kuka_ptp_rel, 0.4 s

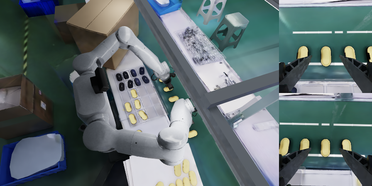R joints 13 -59 -42 -86 151 19 -40, 537 -142 94, 39 0 -92, 1 -100 0, 82. L joints -7 -57 37 -85 -146 18 42, 534 156 70, 40 1 -92, 2 -100 -1, 81. Camera 96 -401 1087, 16 48 -86, 95 -32 0

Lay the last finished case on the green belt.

R: GRIP(82.3)
L: PTP_REL {A1 -2.20, A2 0.93, A3 -0.55, A4 -1.47, A5 -1.24, A6 1.27, A7 1.36}
L: GRIP(82.3)
